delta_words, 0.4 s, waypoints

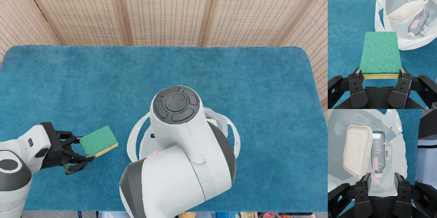R 38 624 125, 6 100 -2, 0 -2 -100, 42. L -237 690 151, 56 78 28, 55 -9 -83, 57. Camera 848, 0 92 38, 100 -1 0

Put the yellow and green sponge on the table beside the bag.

R left 74 down 36 away 15 tipnear 2 ccw 1 tipright 1 close 1 L left 20 down 78 away 3 tipaway 6 cw 9 tipright 4 close 40
